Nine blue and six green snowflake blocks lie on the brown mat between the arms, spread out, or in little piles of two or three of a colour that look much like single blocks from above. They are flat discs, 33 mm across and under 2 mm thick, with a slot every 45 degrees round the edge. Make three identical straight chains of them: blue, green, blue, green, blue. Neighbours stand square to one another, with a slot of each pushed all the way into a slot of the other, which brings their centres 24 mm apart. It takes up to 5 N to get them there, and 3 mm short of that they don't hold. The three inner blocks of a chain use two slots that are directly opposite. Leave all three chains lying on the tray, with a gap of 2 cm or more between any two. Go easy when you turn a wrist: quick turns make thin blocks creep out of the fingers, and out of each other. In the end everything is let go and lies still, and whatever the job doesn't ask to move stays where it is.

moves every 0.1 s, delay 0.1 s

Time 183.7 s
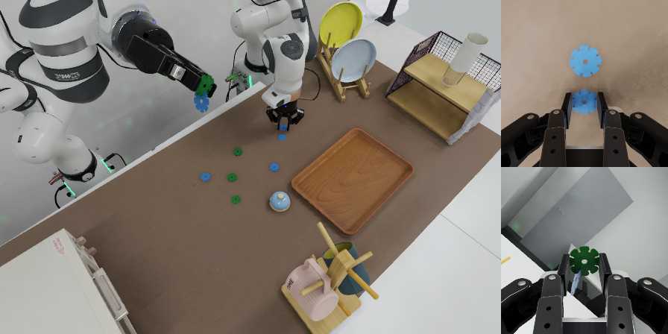C557 R486581336570494429448427456032e331602402 L531739453500600501401500515032e504601540

L500471500500500500469
L500455500500500500469
L500439498497501503469
L500428495494502506490
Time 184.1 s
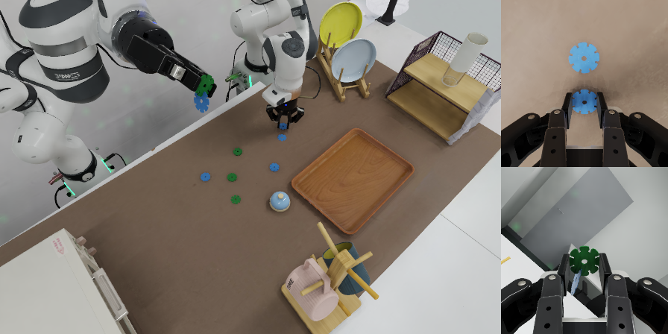C557 R486581336570494429448427456032e331602402 L531736453499600501401499514032e503601543

L499425493492503509490
L498426492491504511490
L496429488491504511490
L495431485490504512490
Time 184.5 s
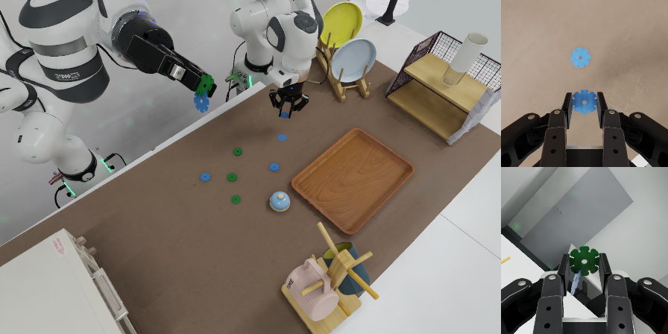C557 R486581336570494429448427456032e331602402 L531718452490599494402491517032e499602555

L494433481490504512490
L493434478491504512490
L493435476491504512490
L493436474491504512490
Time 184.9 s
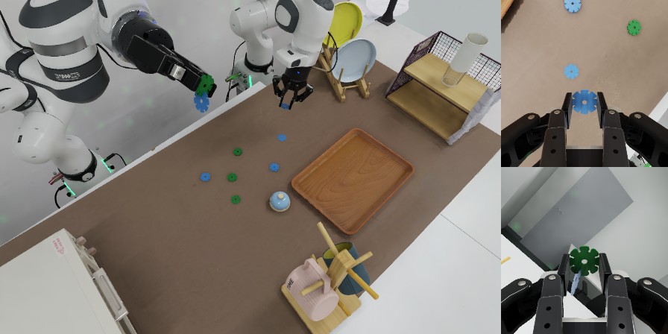C557 R486581336570494429448427456032e331602402 L529702446477596484404481521032e499603561

L493437472490504511490
L493439470490504511490
L492441468490504511490
L492443467490504512490
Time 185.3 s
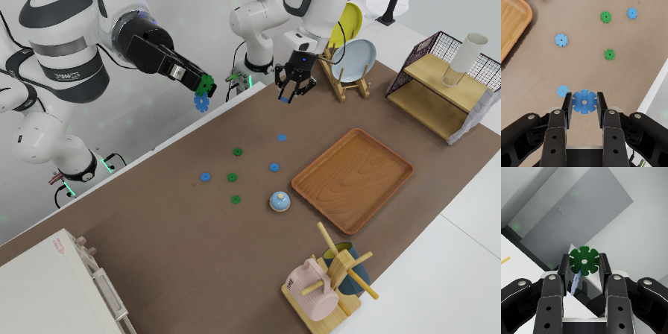C557 R486581336570494429448427456032e331602402 L527687439466590475408473527032e501603562

L493444465490505512490
L495446463490505512490
L495446462490505511490
L495446462490505511490
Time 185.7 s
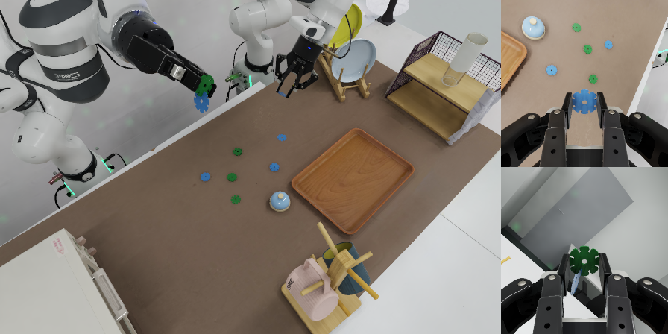C557 R486581336570494429448427456032e331602402 L524673430455582465412465533032e504602561

L495445462490505511490
L495445463490504511490
L495445464489504511490
L495445464489504510490
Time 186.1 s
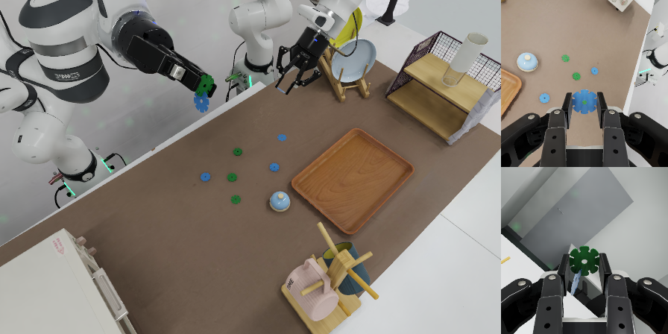C557 R486581336570494429448427456032e331602402 L522659419445572457417460539032e507601556

L495444465488505510490
L494443465488505510490
L494443465487505510490
L495443465487504510490
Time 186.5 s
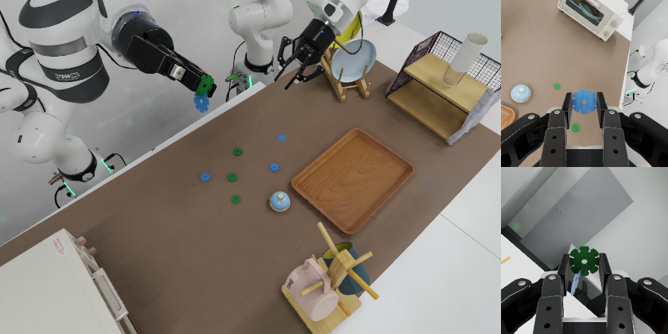C557 R486581336570494429448427456032e331602402 L520646410437559449422456545032e510601552

L495443466487504510490
L494443467486504510490
L494443467486504509490
L494443467485504509490
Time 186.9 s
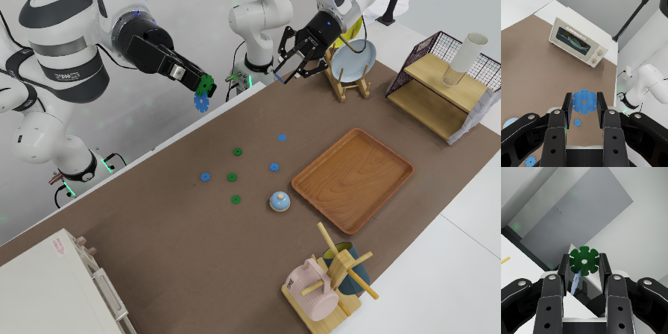C557 R486581336570494429448427456032e331602402 L518632400431544442428454552032e512600547

L493442468485504509490
L493441468485504509490
L493441468485504509490
L493441468484504508490
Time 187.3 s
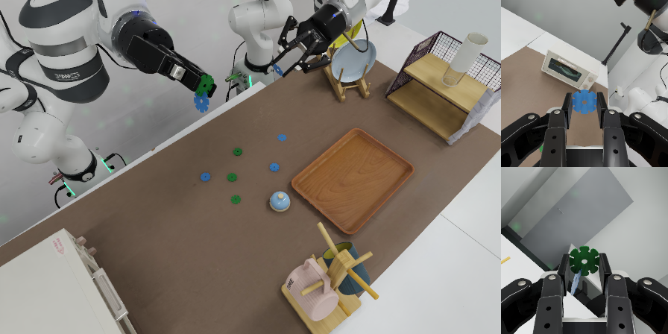C557 R486581336570494429448427456032e331602402 L516618391427527437433455558032e514601541

L493441468484503508490
L493440468483503508490
L493440468483502508490
L492440468483502508490
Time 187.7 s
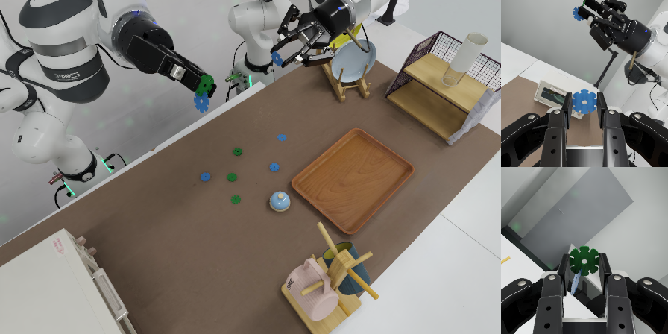C557 R486581336570494429448427456032e331602402 L514604382425509434437457565032e515601535

L490441466483501508490
L489442464482500508490
L485443462482500508490
L482445461482500508490
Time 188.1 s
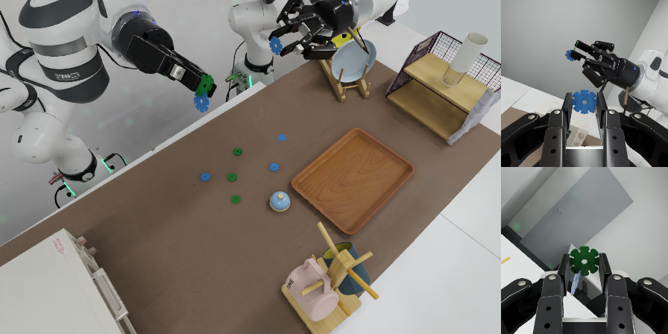C557 R486581336570494429448427456032e331602402 L512590373426490433441461570032e517603528

L478448460482500507490
L476450459482499507490
L473455459482499507490
L471459460482499508490
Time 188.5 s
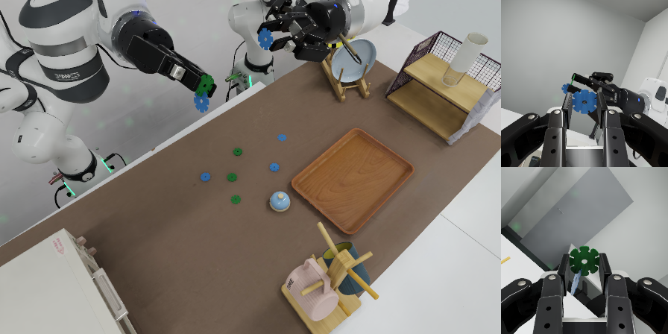C557 R486581336570494429448427456032e331602402 L507580362430473434442466574032e517605518

L477466469485500506490
L477471471489500503490
L479473475491501501490
L479472477493501500490
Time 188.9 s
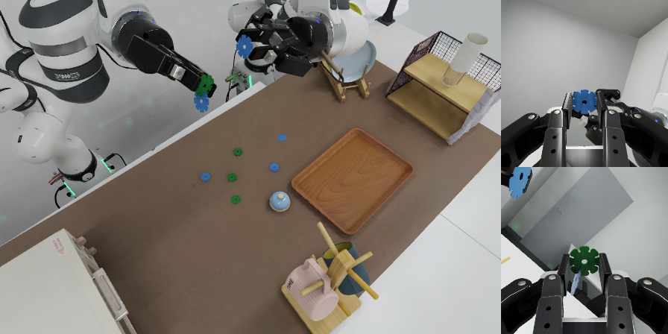C557 R486581336570494429448427456032e331602402 L499577351434462436443470576032e516609509

L484473484493501500490
L486475487494501500490
L488477489494501500490
L489477490495501500490
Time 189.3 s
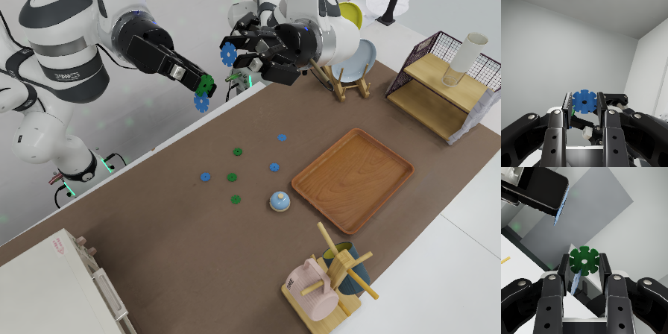C557 R486581336570494429448427456032e331602402 L494575346434461436443471577032e515612503

L490478492495501500490
L491478493495501500490
L494478496495501500490
L494478497495502500490
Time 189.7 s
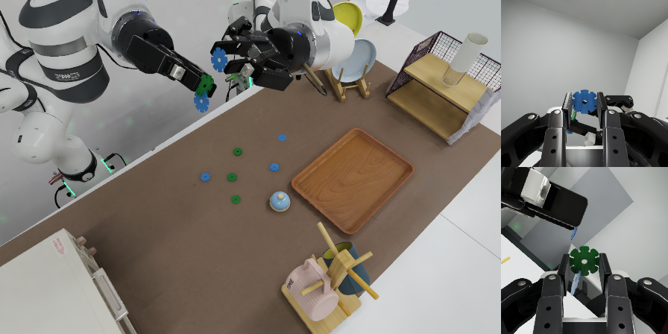C557 R486581336570494429448427456032e331602402 L491575343434460436443471577032e515614500

L494479497495502500490
L493479496495502500490
L494479497496501500490
L496479499496501500490
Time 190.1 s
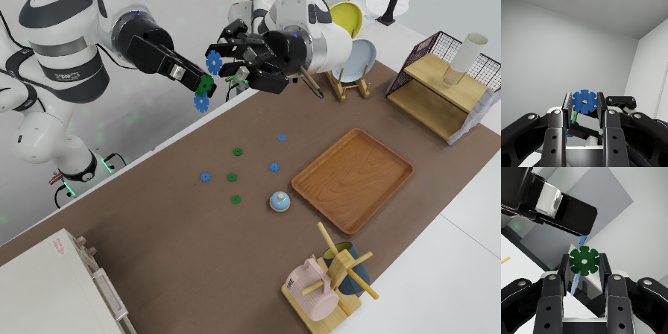C557 R486581336570494429448427456032e331602402 L489575341434460436443471577032e514616498

L498479501496501500490
R501499502 L498479503496502499490
R501500503 L498480503496502499490
R501500502 L498480503496502499490
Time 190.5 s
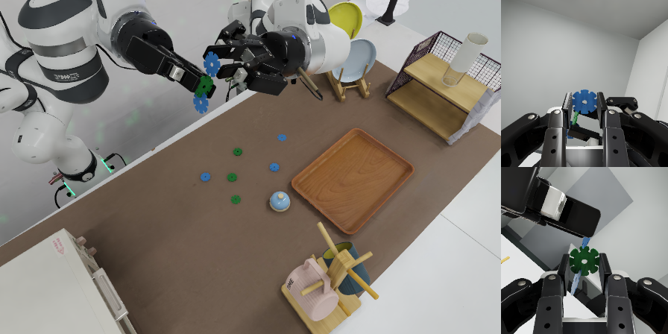C557 R485581336570494429448427456032e331602402 L488574340434460436443472577032e514616497

L499483503496502500490
L500487502497502500490
L501493502
L501497502
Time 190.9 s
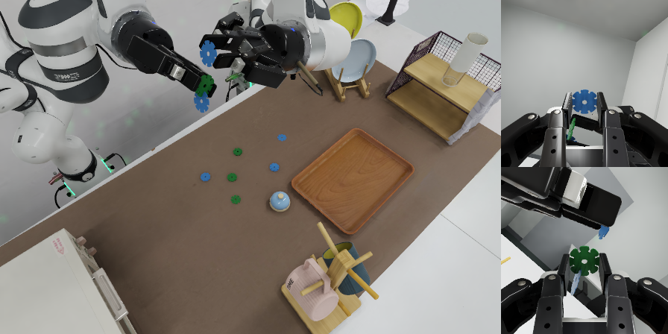C557 R486581336570494429449427455032e331602402 L488570340434458438443474578032e514617495

L501500502
L501501502
L500501502
L499501502
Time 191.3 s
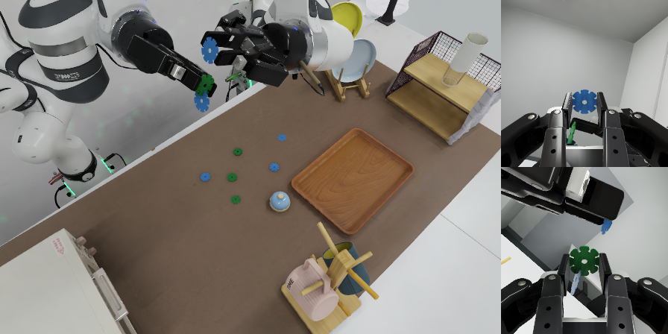C557 R486581336570494429449427455032e331602402 L488569340434457439444475579032e515618495

L498502501
L498502501
L499502501
hold
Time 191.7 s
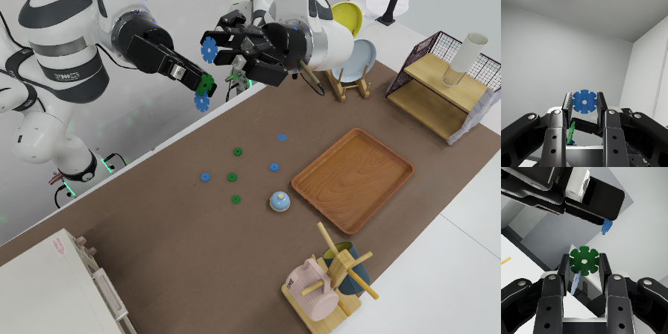C557 R486581336570494429449427455032e331602402 L488569341433457439444475579032e515618495

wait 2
L500503500501500501490
L501506499502500503490
L501507499502500504490
L501507499502500504490
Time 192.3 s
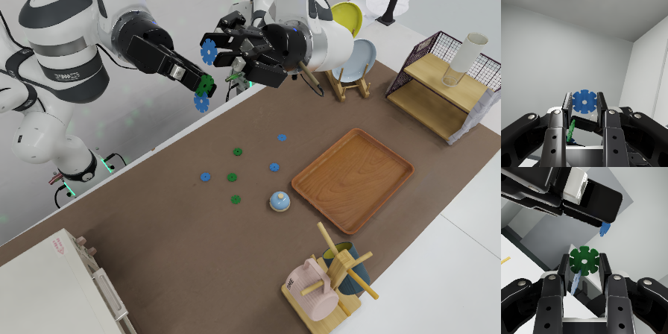C557 R486581336570494429448427456032e331602402 L488570340433457439445474579032e515618495

L501505500501499505490
L502503500501499506490
L503500501500499505490
L504498502500499505490
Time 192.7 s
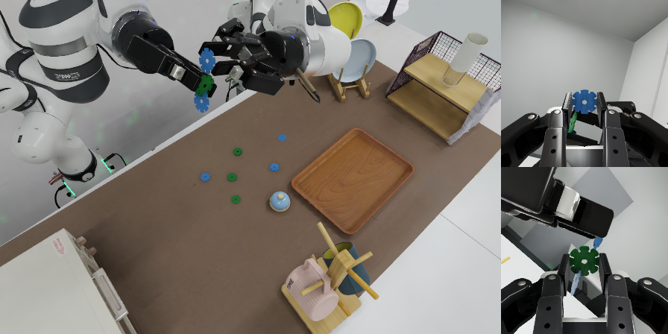C557 R486581336570494429448427456032e331602402 L487573340433458439446472579032e515618495

L505496502500498505490
L505495502499498505490
L504495502499498505490
L503497502499498503490
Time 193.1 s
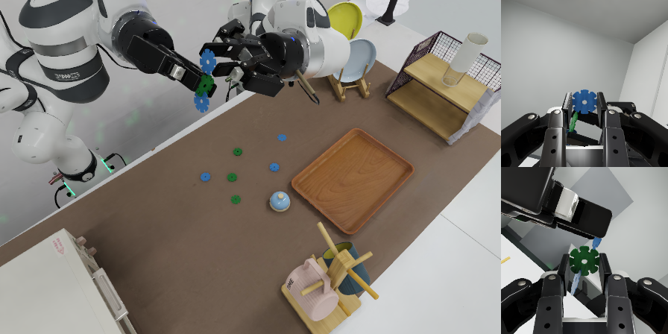C557 R486581336570494429448427456032e331602402 L488573339434457439446470579032e515618495

L502498503
L501499502
L501499502
hold
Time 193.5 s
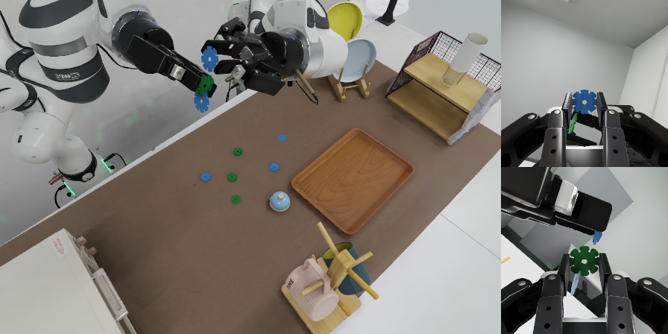C557 R486581336570494429448427456032e331602402 L488572340436455438446469578032e514617496

hold
hold
hold
hold
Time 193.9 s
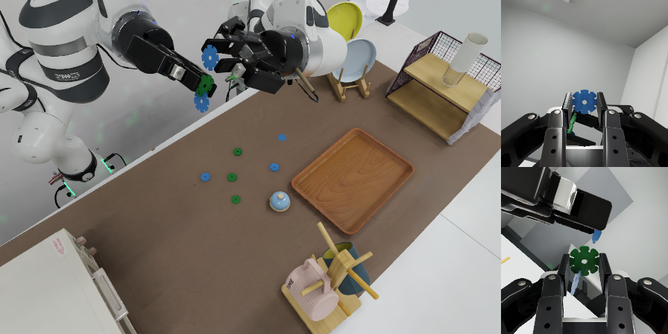C557 R486581336570494429448427456032e331602402 L488572340436455438445470578032e514617496

hold
L500501497
L500502495
L500502495
L500502496
L499501496
L499501496
L499501496
L500501496
L500501496
L500501496
L500500497
L499498498
L499497498
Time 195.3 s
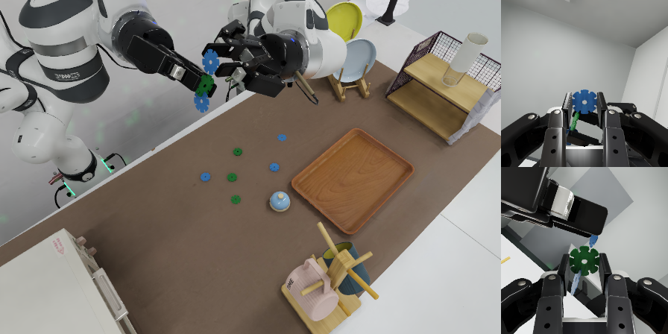C557 R486581336570494429448427456032e331602402 L488573340436455437445469578032e514617496

L499498499
hold
hold
hold
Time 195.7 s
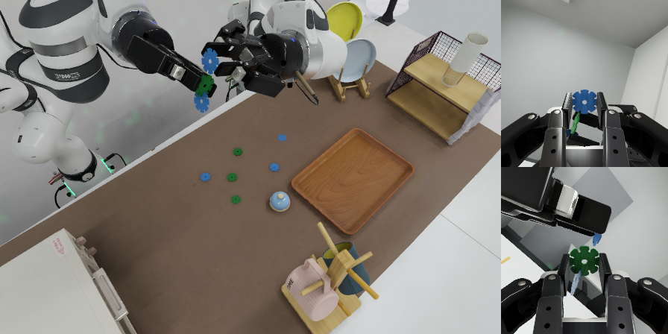C557 R486581336570494429448427456032e331602402 L488573339436455438445470578032e514618495

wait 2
L499502501
L499503500
L499503500
L499503500
L499503501
L499502501
L499502501
L500502501
L500502501
L500502501
hold
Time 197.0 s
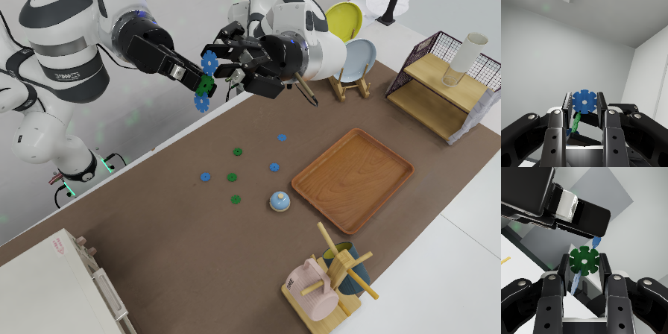C557 R486581336570494429448427456032e331602402 L488573339436455438445470578032e514618495

hold
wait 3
L499501501
L499503501
L499503500
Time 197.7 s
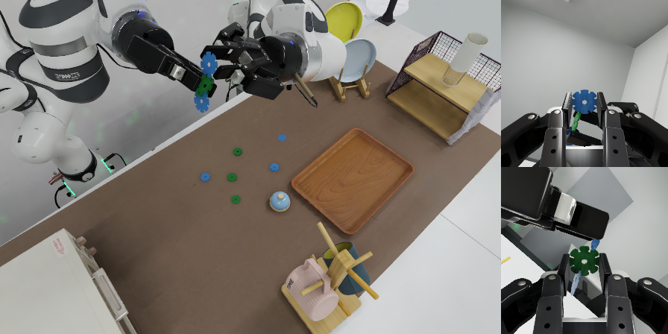C557 R486581336570494429448427456032e331602402 L488574339436455438446470578032e514618495

L499503500
hold
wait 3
L499504499
L498507497
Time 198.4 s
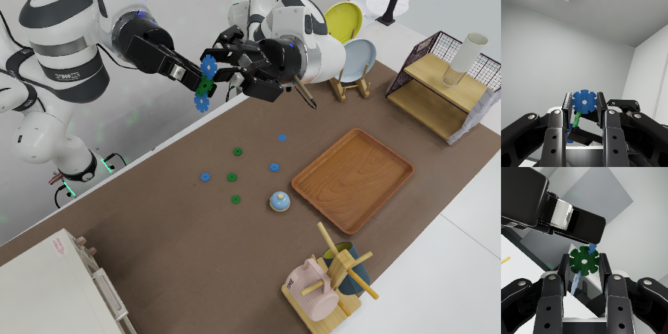C557 R486581336570494429448427456032e331602402 L488575339436455438446470578032e514618495

L498507497
R500499500501499499490 L497509496
R499499501503499497490 L497511495
R499499501500500500490 L497510495
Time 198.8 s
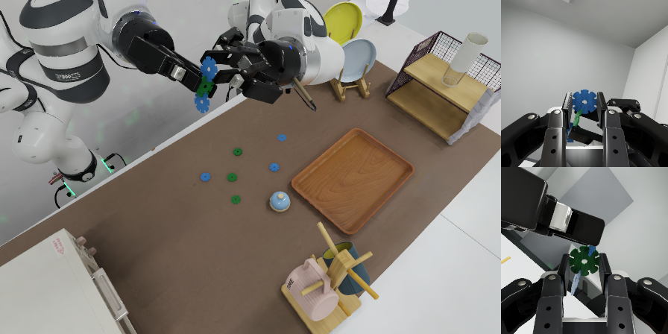C557 R486581336570494429448427455032e332602402 L488575338436454438445470578032e514618495

R499498501496500504490 L497509495
R499498501497500503490 L497508496
R499498501499500501490 L497508496
R499498501 L498505497
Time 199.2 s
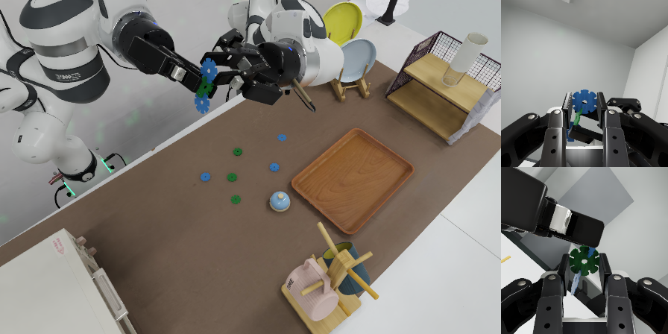C557 R486581336570494429449426456032e332602402 L487576338436454438445470578032e514618495

R499498501 L498502499
R499498501 L499500500
R499497501 L499499500
R499498501
R499498501
R499498501
R499498501
R499498501
R499498501
R499498501
R499498500
hold
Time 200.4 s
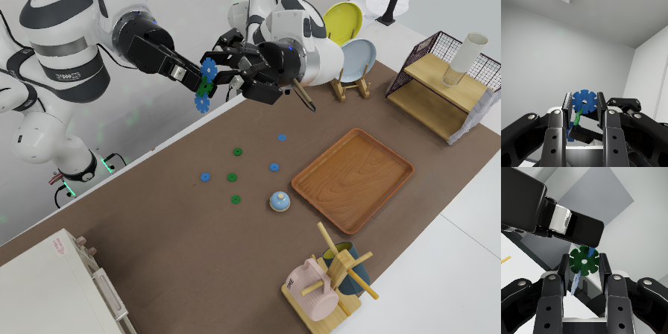C557 R486581336570494429449427456032e332602402 L487576338436454438445470578032e514618495

hold
L499501499501501499514
L499501499501501499511
L499501499501501500511
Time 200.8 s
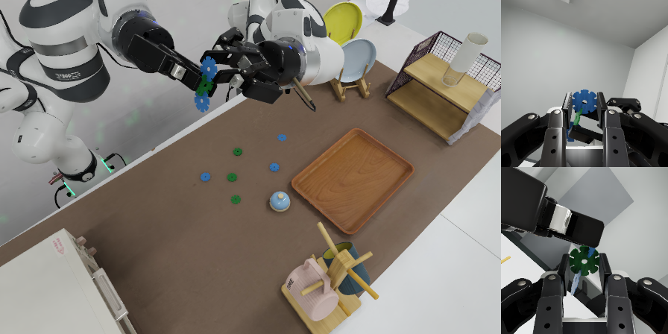C557 R486581336570494429449426456032e332602402 L487575339436454438446470578035e514618495

hold
R499504498 L503500499
R499505498 L504499498
R499505498 L503498497
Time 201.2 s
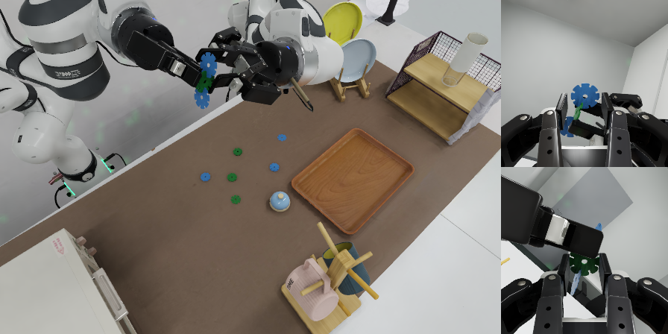C557 R486580337570494429449426456032e332602402 L486576339435455438446469579043e514618495

R499505498 L501497497
R499505499 L500497497
R500505499 L500496497
R500504500 L500497497
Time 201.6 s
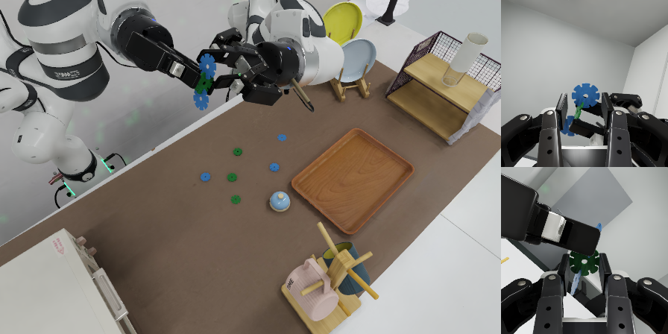C557 R486580336570494429449426456032e332602402 L487576338435455438446469578043e514618495

R500503500 L500497497
L500497498
L500497498
L499497498
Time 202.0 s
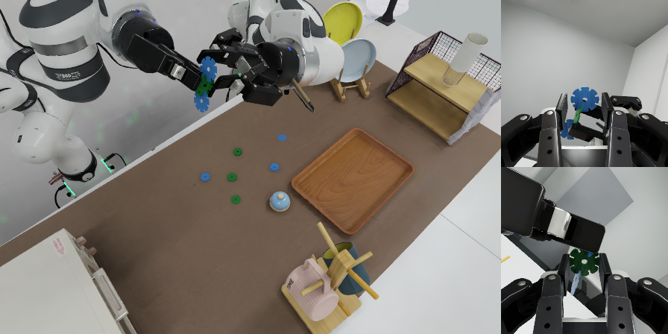C557 R486581336570494429449426456032e332602402 L487576338435455438446469578043e514618494

L499498498
L499499499
hold
hold
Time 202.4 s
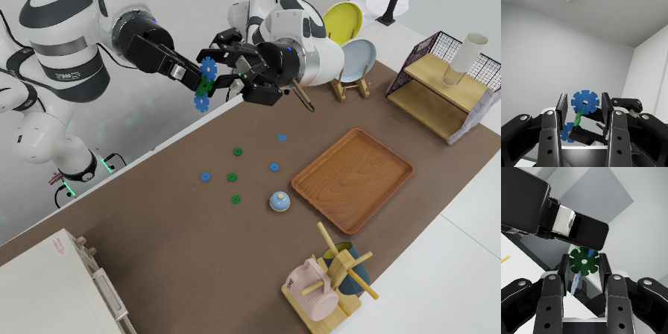C557 R486581336570494429449426456032e332602402 L487575338436455438446469579043e514619494

hold
L499499501500499500460
L500499501500499500460
L500499501500499500460
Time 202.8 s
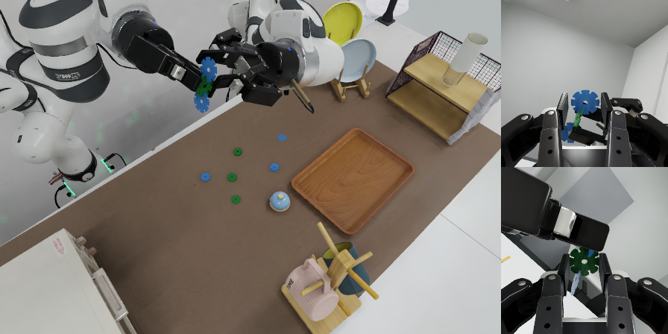C557 R486581336570495429449426456032e332602402 L486575338436455438446469578037e514619494

L501499501500500500469
R500499501500499499514 L501499501500500500469
R500499501500499499510 L501499501500500500469
R500499501500499499510
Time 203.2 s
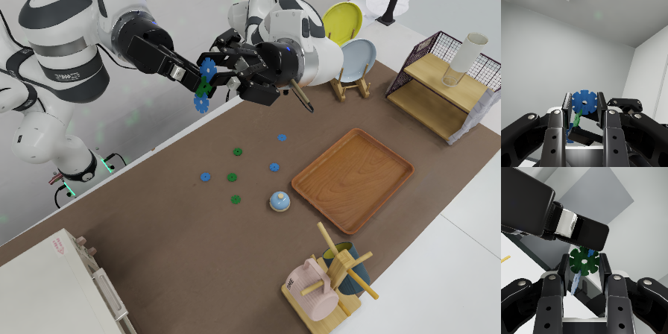C557 R486581336570495429449426456035e331602402 L486575337436455438446469578032e514619494

hold
hold
hold
R489500510498500502500
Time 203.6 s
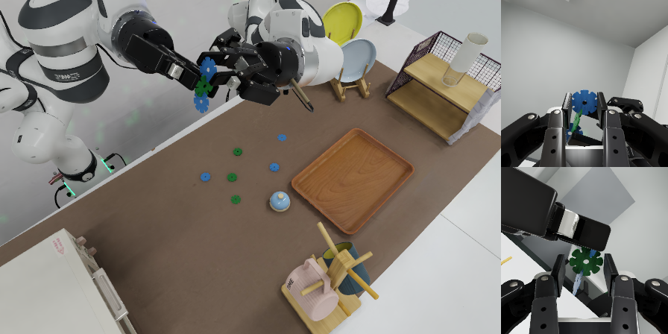C557 R486581336570495429449427455042e331603402 L486575338436455438446469578032e514619494

R479502521497500504500
R469504532496500506500
R470506528497501506500
R469516527495502510500
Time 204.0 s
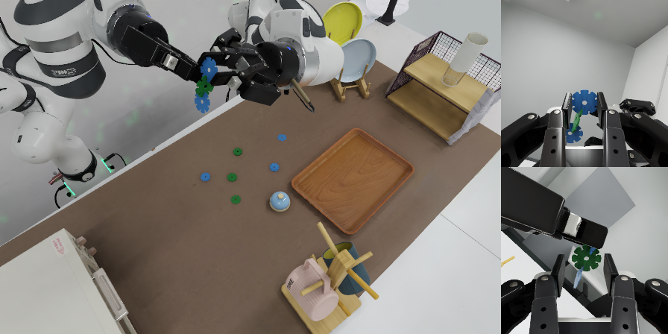C557 R483580342572494431451425455042e327604403 L487575337436455438446469578032e514619494

R471525526494503513500
R472533528493503517500
R478540528493502518500
R483544527493502518500
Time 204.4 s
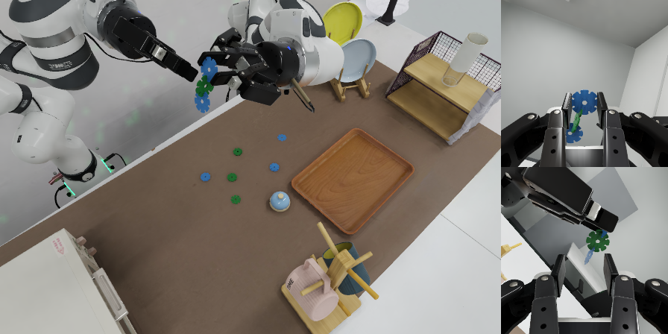C557 R476586351573498432460418459042e319607405 L487575338436455438446469578032e514619494

R487547524493502518500
R490537515494502514500
R495536514495502514500 L500500501501501500490
R498537513495501515500 L500498502502501501490
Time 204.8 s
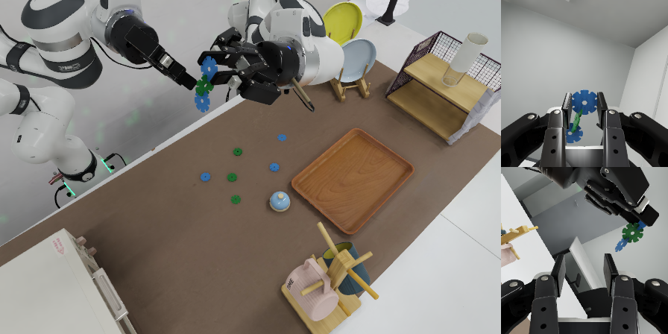C557 R475598359574505433473410464042e314609407 L487575338436455438446469578032e514619494

R501541516494501517500 L500497502503502502490
R500533513495501514500 L500498502502502501490
R502534513496501515500 L500497502504503502490
R505536514496501516500 L500497502505503503490
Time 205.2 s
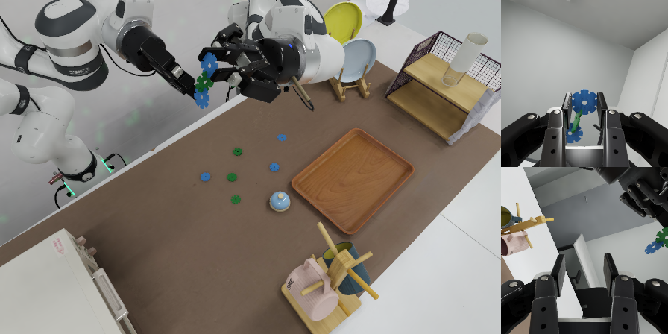C557 R476608364574512433486406468042e314609407 L487574338436455438448466579032e514618494

R508540517495500517500 L500495503506504503490
R509533514496500514500 L500497502505503502490
R512536514497499515500 L501497502506504502490
R515538515497499517500 L501497501507505503490
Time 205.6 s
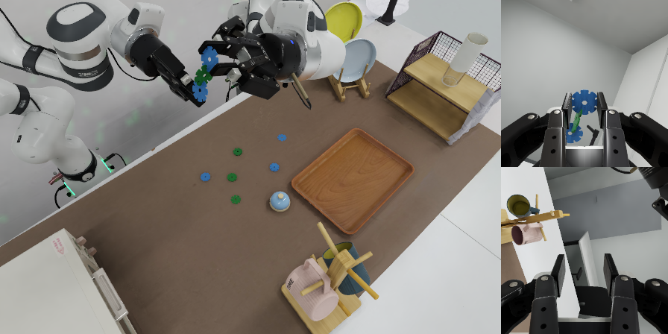C557 R476618369573518434499404472042e315608408 L487572339436454438453460579032e514618495

R517543518497498519500 L502496501509506504490
R516534515497499516500 L502497501507504503490
R516536515498498516500 L502497500507505503490
R516539514498498518500 L502497500509505505490
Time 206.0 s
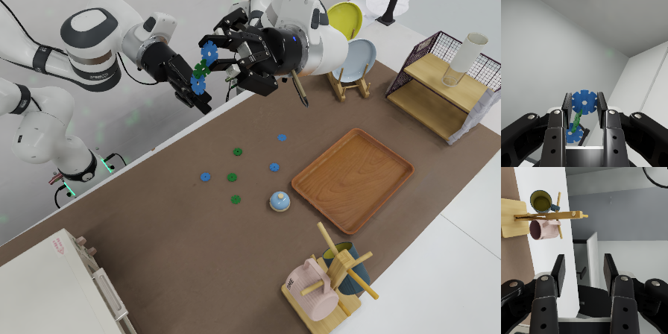C557 R479628373572527436513404474042e318607408 L487571340435456439460452578032e514618495

R516543516498497519500 L503497500510507506490
R516548516498496521500 L503498499514509509490
R516550515498495522500 L503500499517511513490
R515547513498495521500 L502501498517511514490
